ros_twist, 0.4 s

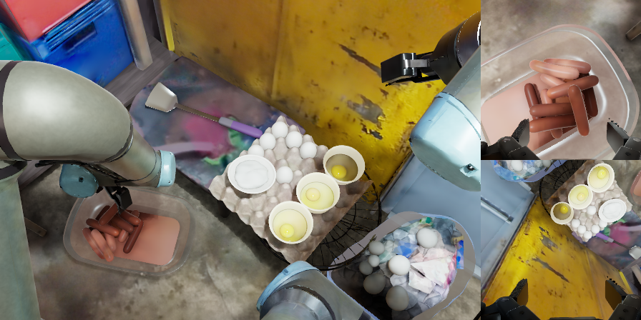R 371 -264 727, 48 -1 -88, -2 100 -2, 87. L 446 328 139, -20 10 -97, 67 74 -6, 87. Camera -17 16 1232, 46 -3 -89, -4 -100 1

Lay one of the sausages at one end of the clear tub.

right_twist: {linear: {x: 0.000, y: 0.000, z: 0.000}, angular: {x: 0.00, y: 0.00, z: 0.00}}
right_gripper: {position: 0.087}
left_twist: {linear: {x: 0.020, y: 0.040, z: -0.047}, angular: {x: 0.33, y: 0.25, z: 0.49}}
left_gripper: {position: 0.087}
